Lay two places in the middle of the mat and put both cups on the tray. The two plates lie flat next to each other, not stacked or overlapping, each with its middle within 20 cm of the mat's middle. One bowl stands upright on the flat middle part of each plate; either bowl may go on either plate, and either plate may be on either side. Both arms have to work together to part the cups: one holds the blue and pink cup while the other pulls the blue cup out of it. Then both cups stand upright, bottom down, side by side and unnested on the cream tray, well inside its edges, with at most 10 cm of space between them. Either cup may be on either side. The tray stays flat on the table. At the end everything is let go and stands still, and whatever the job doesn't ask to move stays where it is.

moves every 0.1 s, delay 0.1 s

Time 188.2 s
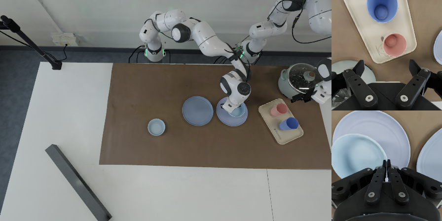C573 R601806349508600501400508495005e527727446 L702775351491600499401491495088e679690467

R503531496
R503524494
R504517493
R505511492
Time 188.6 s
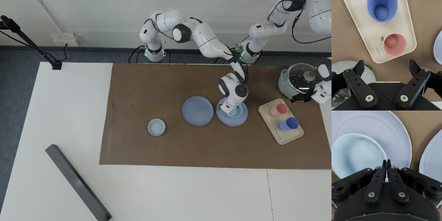C573 R601814350508600502400508497005e527728446 L702775351491600499401491495088e679690467

R505507492
R505506492498498499535
R505506492498498499535
R505506492498498499535
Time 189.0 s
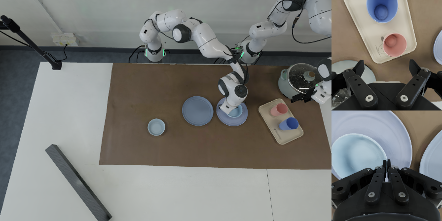C573 R601814350508600502400508497017e528728446 L702775351491600499401491495088e679690467

R505506492498498499523
R504505493498498499511
R503504494
R503502495
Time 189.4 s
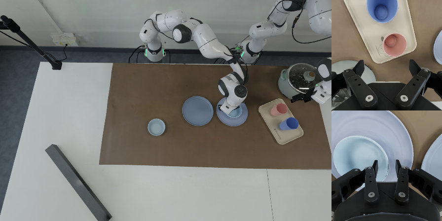C573 R601815349509600501400509496040e528729446 L702775351491600499401491495088e679690467

R502500496
R501499497
R500498497
R500499498
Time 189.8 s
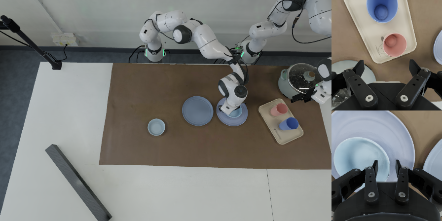C573 R602816349509600500401509495040e528729446 L702775351491600499401491495088e679690467

hold
R500476501
R500452502
R498454503
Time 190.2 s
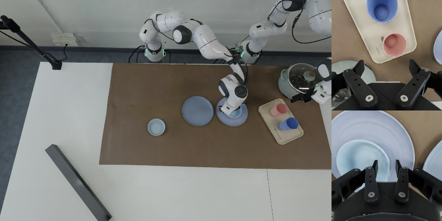C573 R603813347510600500401510494040e528729445 L702775351491600499401491495088e679690467

R495465504
R493482505
R492494505501502503500
R492499505501502503500
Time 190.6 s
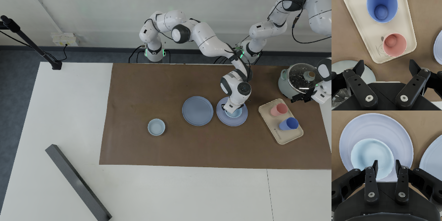C573 R604803347511599500401511493040e527728445 L702775351491600499401491495088e679690467

R493499505501502503500
R493498504501502503500
R494498503500502503500
R496497502
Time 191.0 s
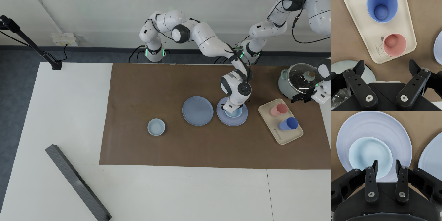C573 R602804348509600501401509494040e527728445 L702775351491600499401491495088e679690467

R498497502
R499497502
R500498502
hold
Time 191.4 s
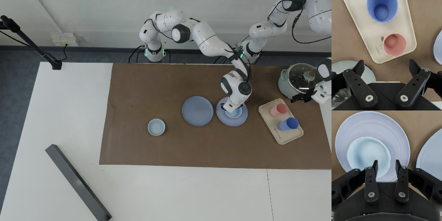C573 R602803348508600501400508495040e526728445 L702775351491600499401491495088e679690467

hold
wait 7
R490500493e496498498
R463500474e488494491
R421501449499500500500e475488482
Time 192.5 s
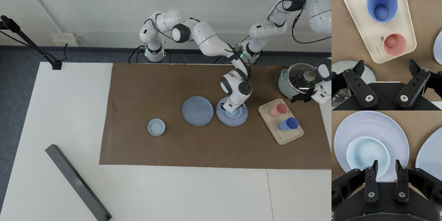C573 R600803347507600500400507496040e525727444 L702775351491600499401491495088e679690467

R374502426499499500500e459482473
R397501441e464484477
R372501441e455481477
R348502447499497499500e447477479
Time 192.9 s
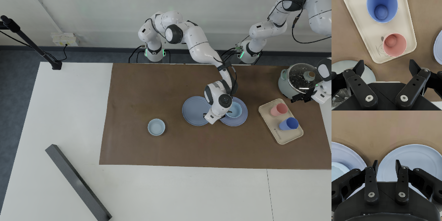C573 R563804326504600500400504498040e515723437 L702775351491600499401491495088e679690467

R385503464499497499500e460482486
R360504471499497498500e451479488
R345505482499496499500e446477492
R385504490499496499500e459482495
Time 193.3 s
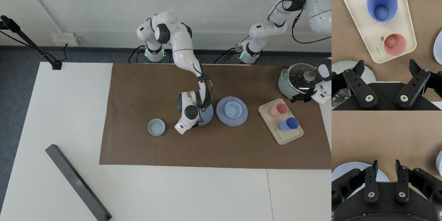C573 R516805314502600500400502498040e501718432 L702775351491600499401491495088e679690467

R376505500499497498500e455481498
R382504508499496498500e457482501
R389505513499496499500e459483503
R415503512499496498500e468487504
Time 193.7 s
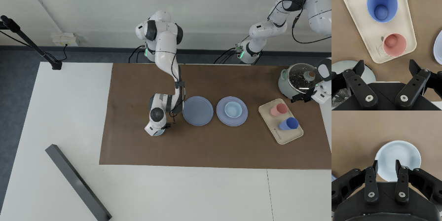C573 R475807316502600502400502498040e489713431 L702775351491600499401491495088e679690467

R455501507498496498500e480491504
R488499500497496499500
R505499495497496499500
R508499493497496500500
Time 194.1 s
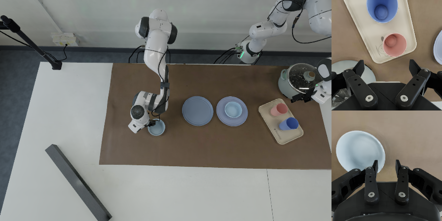C573 R463808319503600503400503498040e483711431 L702775351491600499401491495088e679690467

R504499493497497500500
R501499493497498500500
R500499495
R499499498
